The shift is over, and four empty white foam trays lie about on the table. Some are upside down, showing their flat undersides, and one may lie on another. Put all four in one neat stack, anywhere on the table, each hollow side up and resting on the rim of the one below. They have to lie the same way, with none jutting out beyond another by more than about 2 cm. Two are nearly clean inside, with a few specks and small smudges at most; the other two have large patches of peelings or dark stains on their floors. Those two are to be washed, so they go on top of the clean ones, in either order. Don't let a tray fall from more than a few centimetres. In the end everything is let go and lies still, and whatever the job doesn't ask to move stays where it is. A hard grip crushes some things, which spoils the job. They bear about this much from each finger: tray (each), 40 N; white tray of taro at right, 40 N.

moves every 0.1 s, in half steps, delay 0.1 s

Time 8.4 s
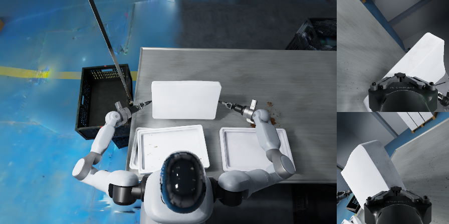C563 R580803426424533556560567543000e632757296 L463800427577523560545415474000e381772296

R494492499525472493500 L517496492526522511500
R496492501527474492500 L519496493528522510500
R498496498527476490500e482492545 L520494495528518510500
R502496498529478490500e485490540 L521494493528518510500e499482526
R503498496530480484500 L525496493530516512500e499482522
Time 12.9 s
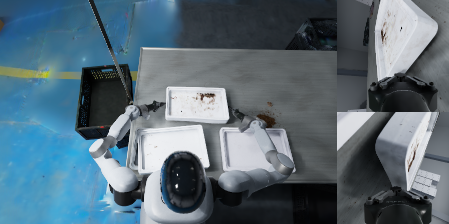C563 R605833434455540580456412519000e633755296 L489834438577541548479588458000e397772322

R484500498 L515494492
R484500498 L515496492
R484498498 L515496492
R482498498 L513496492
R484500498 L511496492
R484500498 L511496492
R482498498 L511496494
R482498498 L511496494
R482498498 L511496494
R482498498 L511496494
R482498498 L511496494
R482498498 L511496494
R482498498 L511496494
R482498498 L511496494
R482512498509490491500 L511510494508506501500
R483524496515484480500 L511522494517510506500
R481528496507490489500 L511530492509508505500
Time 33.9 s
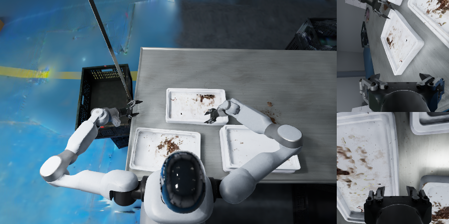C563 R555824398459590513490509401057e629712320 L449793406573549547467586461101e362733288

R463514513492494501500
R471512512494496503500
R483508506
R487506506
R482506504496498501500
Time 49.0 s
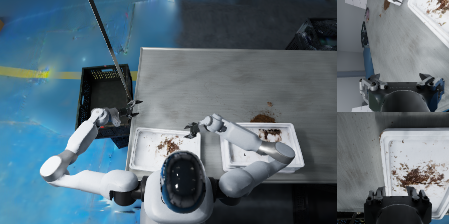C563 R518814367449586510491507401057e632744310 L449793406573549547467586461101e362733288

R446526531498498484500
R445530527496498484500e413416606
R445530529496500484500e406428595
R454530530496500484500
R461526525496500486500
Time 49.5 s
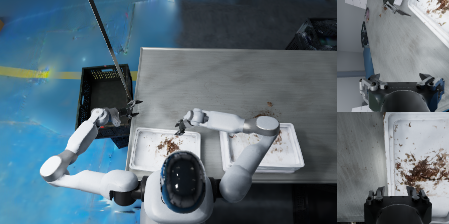C563 R502822374462592506491502400057e612722339 L449793406573549547467586461101e362733288

R466520519497500490500e429466546
R474514516499498492500e438466534
R480512517499500492500
R481510513499500494500
R485506510e462468515
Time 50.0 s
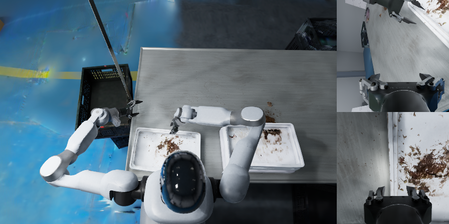C563 R495826378469595503491500400057e596716349 L449793406573549547467586461101e362733288

R489506506498500498500e460458515
R495504511501500494500
R491506509
R488506504497500496500e461470511
R490506503e455458510
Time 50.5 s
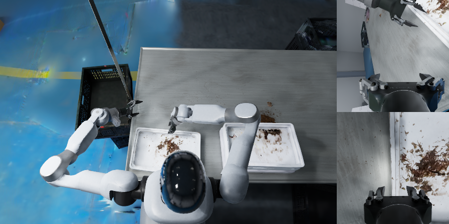C563 R492828379471596501491499400057e589711351 L449793406573549547467586461101e362733288

R493500511
R499502508
Re488488502
Re490488501
hold
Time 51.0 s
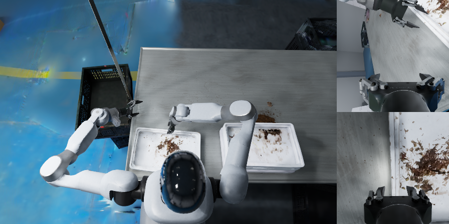C563 R491829379472596501491498400057e583706353 L449793406573549547467586461101e362733288

hold
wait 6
R498522498500498498500
R496544497
R497556494
R499554496e473514510
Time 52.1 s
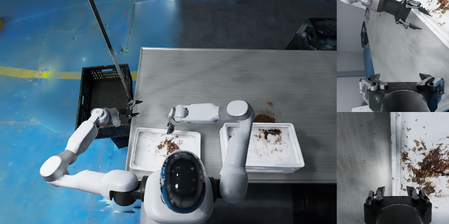C563 R490833380473596501492499400057e581707354 L449793406573549547467586461101e362733288

R502538498e475502507
R504524499
R503510504502500500460
R500506500500500500460
R499502496500500500460
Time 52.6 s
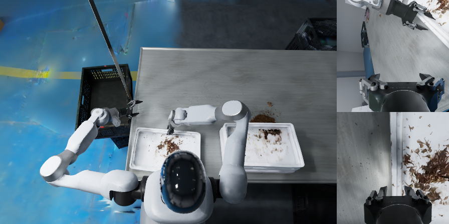C563 R490841380473596501492499400036e577710355 L449793406573549547467586461101e362733288

R499502496500500500473
R502502498500500500474
R502502498500498500474
R516458498
R534416499
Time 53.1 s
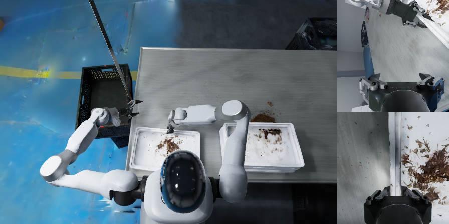C563 R490840379473596501492499400027e578708354 L449793406573549547467586461101e362733288

R551398507
R561404504e547408457
R571412501e544406452
R577412504
R577412504
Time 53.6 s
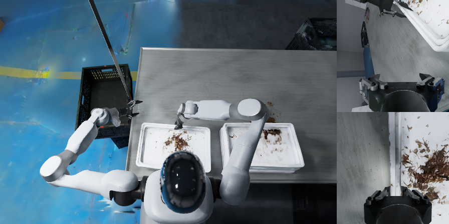C563 R505817379473596501493499400027e589689345 L449793406573549547467586461101e362733288

R573412504
R575416504e535428433
R579420504500498500490e531432429
R579446504
R573472506
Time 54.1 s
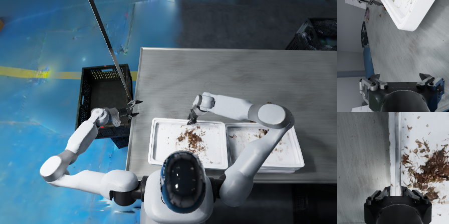C563 R525797380474596500494499400027e601673329 L449793406573549547467586461101e362733288

R570484499
R571486501
R571490501
R571492501
R571492503
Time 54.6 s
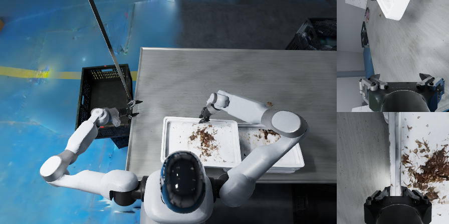C563 R542794380474597500494499400027e610671320 L449793406573549547467586461101e362733288

R571492505
R571492505500500502490
R571494505
R573494504
R571494505
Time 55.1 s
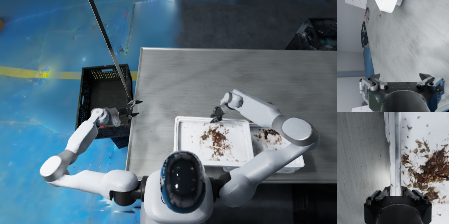C563 R562793380473596500495499400027e618673311 L449793406573549547467586461101e362733288

R571494505
R573494504502500500490
R573496504
R573496504
R575496504
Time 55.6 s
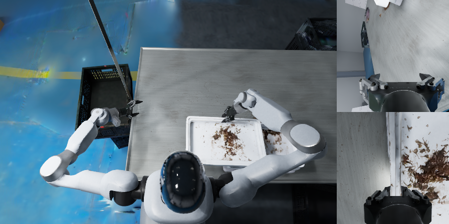C563 R580793381474596500496499400027e624675304 L449793406573549547467586461101e362733288

R573496504
R573498504e524524481
R573498504500500500490e522526483
R571498505
R573500504
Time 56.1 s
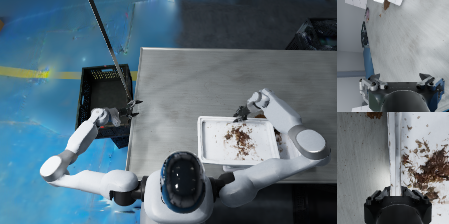C563 R598793381474597500497499400027e629680299 L449793406573549547467586461101e362733288

R575502502
R575502502
R575502502
R577502502500500500490
R575502502
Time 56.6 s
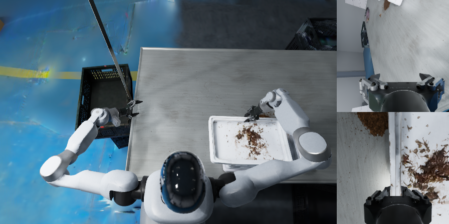C563 R617793382474596500497499400027e631684298 L449793406573549547467586461101e362733288

R575504504
R573504502
R565504501
R547502504
R537504503e494500517
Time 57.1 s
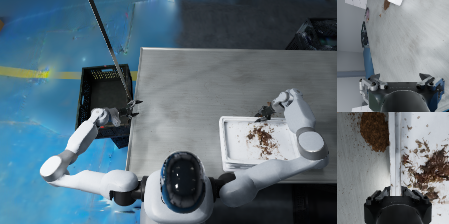C563 R634795382474597500497499400027e632687300 L449793406573549547467586461101e362733288

R531508502e492498517
R530510500
R522508499
R516504500
R512502500
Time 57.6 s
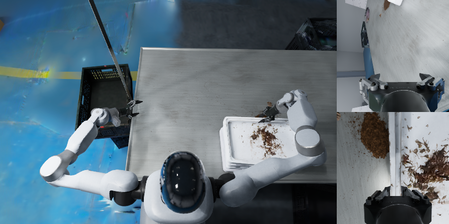C563 R640797382474596500497499400027e632688303 L449793406573549547467586461101e362733288

R510502501
R510502501
R510502501
R510502501
R506500501
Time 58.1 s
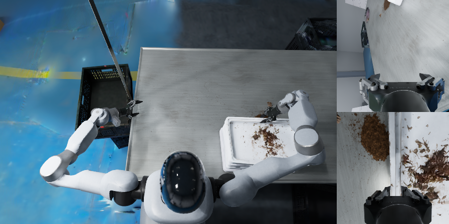C563 R643798382474597500497499400027e632690304 L449793406573549547467586461101e362733288

hold
hold
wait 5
R503514496498498498490
R505528493494498499490
R503528494
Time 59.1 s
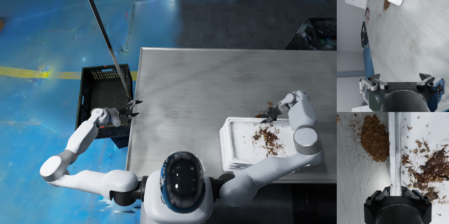C563 R644800382474597499498498400027e632690305 L449793406573549547467586461101e362733288

R502520500
R500508502502498500531
R500500502500498500531
R500494500500500500526
R500490500500500498509
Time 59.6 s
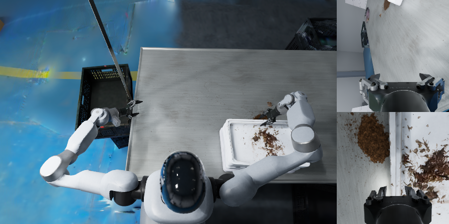C563 R644802381474596497498497400051e631691306 L449793406573549547467586461101e362733288

R500448500
R500410498
R477406481502500500540
R457424451502500500540
R447442438500500502534
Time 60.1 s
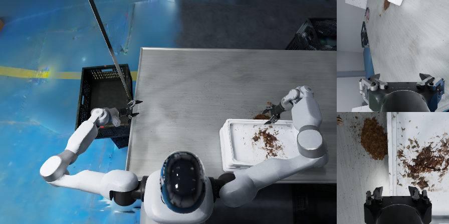C563 R642786378475597497498497400077e631685299 L449793406573549547467586461101e362733288

R448448444500500502516
R469470468500498502506e497474460
R489492489e493482491
R501504496
hold
